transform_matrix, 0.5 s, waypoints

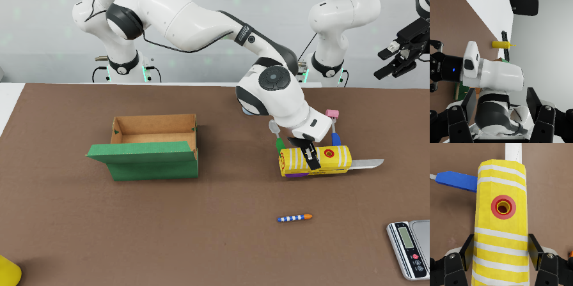R 515 248 87, 0 46 -89, 99 9 5, 68. L 479 329 399, 41 -86 -31, 13 -28 95, 65. Camera 1064 -33 896, -59 -1 -81, -1 100 0
right matrix: -0.107 0.994 0.000 0.515 0.880 0.094 0.465 0.248 0.462 0.050 -0.885 0.087; gripper: 0.068
left matrix: 0.903 0.130 0.410 0.479 0.430 -0.278 -0.859 0.329 0.003 0.952 -0.307 0.399; gripper: 0.065

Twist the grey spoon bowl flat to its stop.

right matrix: -0.131 0.991 0.008 0.512 0.884 0.114 0.454 0.242 0.449 0.067 -0.891 0.055; gripper: 0.028
left matrix: 0.903 0.130 0.410 0.479 0.430 -0.278 -0.859 0.329 0.003 0.952 -0.307 0.398; gripper: 0.066
